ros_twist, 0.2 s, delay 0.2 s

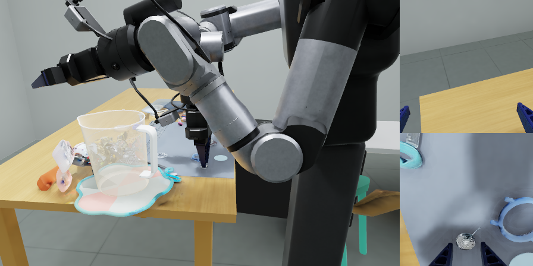R 250 82 18, 0 0 -100, 0 -100 0, 28. L 534 221 240, 95 -14 -27, -15 -99 -2, 103. Camera 111 752 346, 21 -92 -34, -98 -22 0

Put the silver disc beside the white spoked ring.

right_twist: {linear: {x: 0.002, y: -0.014, z: 0.084}, angular: {x: 0.00, y: 0.00, z: 0.00}}
right_gripper: {position: 0.026}
left_twist: {linear: {x: 0.000, y: 0.000, z: 0.000}, angular: {x: 0.00, y: 0.00, z: 0.00}}
left_gripper: {position: 0.103}
